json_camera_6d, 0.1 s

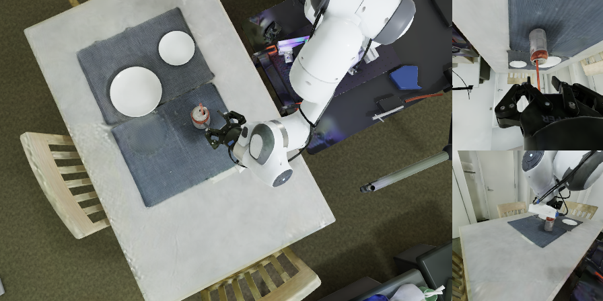R -43 -102 1236, -57 -52 63, -74 66 -12, 58. Camera 1410, 1 -13 -99
{"arm": {"position": [-0.043, -0.102, 1.236], "rotation": [0.350, 0.537, 0.767, -0.741, 0.660, -0.124], "gripper": 0.058}}

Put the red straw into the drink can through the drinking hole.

{"arm": {"position": [-0.034, -0.097, 1.194], "rotation": [0.376, 0.537, 0.755, -0.747, 0.658, -0.095], "gripper": 0.057}}
